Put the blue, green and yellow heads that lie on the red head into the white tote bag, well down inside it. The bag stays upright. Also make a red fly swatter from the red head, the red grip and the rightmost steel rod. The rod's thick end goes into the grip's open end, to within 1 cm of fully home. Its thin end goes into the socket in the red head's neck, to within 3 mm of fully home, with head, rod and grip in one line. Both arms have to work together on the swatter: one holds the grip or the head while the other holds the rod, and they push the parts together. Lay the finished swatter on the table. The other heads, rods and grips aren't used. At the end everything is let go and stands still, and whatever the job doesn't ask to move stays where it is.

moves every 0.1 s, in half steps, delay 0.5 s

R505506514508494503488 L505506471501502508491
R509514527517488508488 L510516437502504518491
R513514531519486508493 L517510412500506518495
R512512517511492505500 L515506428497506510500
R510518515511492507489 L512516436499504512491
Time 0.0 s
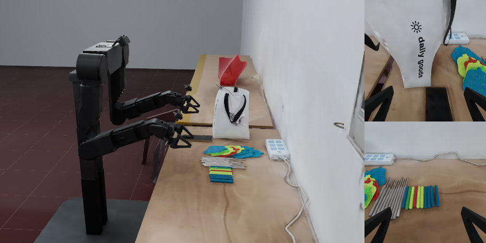C520 R511662633593536488487498401099e394673636 L524662750593536491490501400100e410673772

R511522527517488510489 L511526433502504520490
R515520529517488510493 L516520404498508522495e558498460
R512514517511492507500 L513510430499506512500e547496483
R510518521513490507488 L514514438503508512491
R511522531519486510488 L513526434504506522490
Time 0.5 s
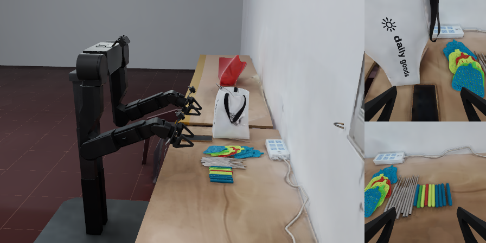C520 R513664640591540501497510401082e396673635 L525664740587548492490503401086e417674765

R515524531517486510493 L522524417502508522495
R517522532519486510488 L527518407502510522491e575484466
R516526539521484512488 L526530417505510526491e580478480
R515524531517486510494 L527526433508512519495
R516524535521486512488 L530532445508510523500
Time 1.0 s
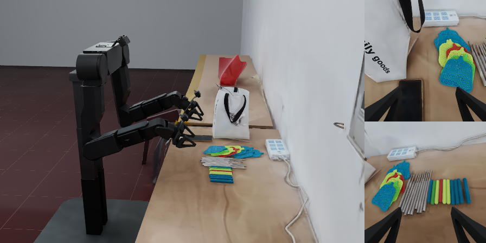C520 R515667648587545518507525403063e400673635 L529668723577563489485502401069e429673759

R516526543526482513488 L532542438507512529500
R515522531517488510493 L528528439504512522500e569470487
R515524533517488510489 L533528446506514523494e578462496
R515526547526482513488 L540542456513518529494
R514524537519486512493 L538538482510510521500
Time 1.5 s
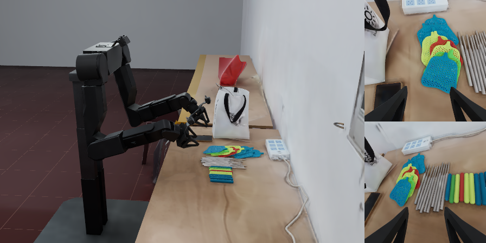C520 R518670655581547536516540410046e405673635 L535673711565576489480503402060e444669753

R516522537519486510488 L538538478508510523500
R513524547525482511488 L537550470509516531500e578440492
R514524535517488512493 L536538480508510523500e572444497
R516524539517488512492 L543528484514512519495
R517524550523484512492 L540550480513516529495
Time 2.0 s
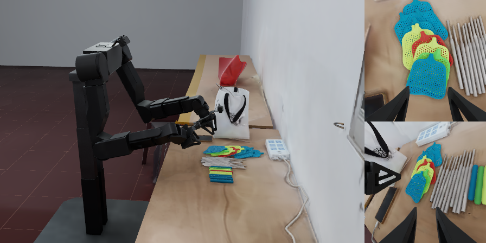C520 R522674664570545555525557422024e412672634 L545679699546588487468502405053e462659749

R516524543517488510500 L531550487513510525500
R521526548511494507496 L510520481505504514500
R524528558509494505500 L490514481501502506500e512484495
R525528564511492507500 L484518486e508492503
R524520556507496505500 L494510499506504499500
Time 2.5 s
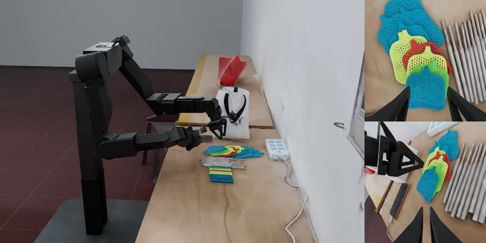C520 R524678672560540569529569434002e418671636 L554686695528595488458501409048e475648747

R520520540 L503506508
R514518539 L503504508
R512514535 L502502504
R511512529e518494498
R509510525e517494494 Le511488511
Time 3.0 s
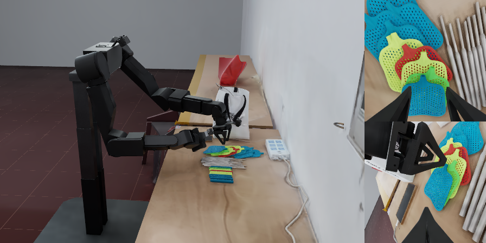C520 R531682683556538574530574440000e426670640 L555688691522597489456500410048e482641745

R504510522 Le511488513
R507512507 L503502506
R507512511
R508510515 L498500496
R505508512 L498500496
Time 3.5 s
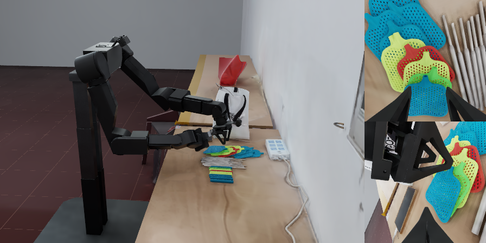C520 R533684691555537575530575441000e429670642 L555688691521597488456498410048e482640745

R503506510e508496495 L498500496
R501504508e506498495
R499504508
R500504498
R502504498
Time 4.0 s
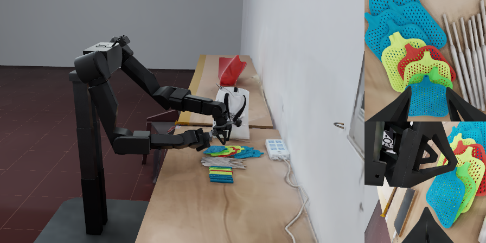C520 R535686691555538574529575440000e431669642 L555688692522597490456501410048e483639746

hold
hold
hold
hold
L502508496498500500490
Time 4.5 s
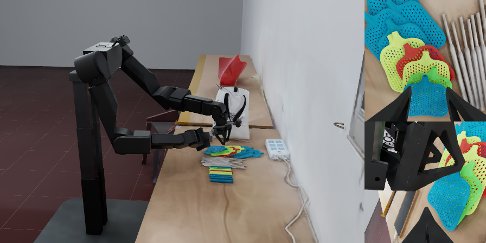C520 R535686693555538575529575441000e432669642 L555689692522597490456501410048e483639746

L503518492498500500490
L503526494500500502485
L499532494500500504491
L495524492
L492520485500500504496
L494516481e509486487
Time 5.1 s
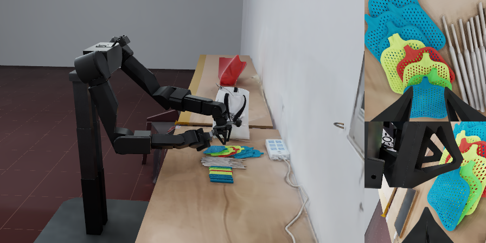C520 R535686693555538575529575441000e432669642 L557689692524596488456500410037e484638747

L492516479e509484487
L497518492
L496522496
L491520491
L488512485
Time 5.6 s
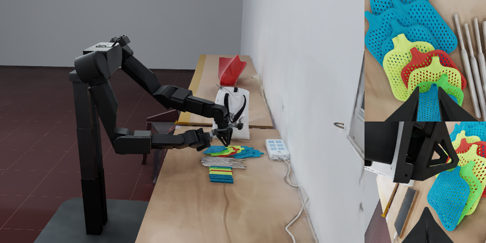C520 R535686693555538575529575441000e432668642 L558694693523597488457499410023e485637746

L490506481
L490502479
L490502481
L492502481
L490502481
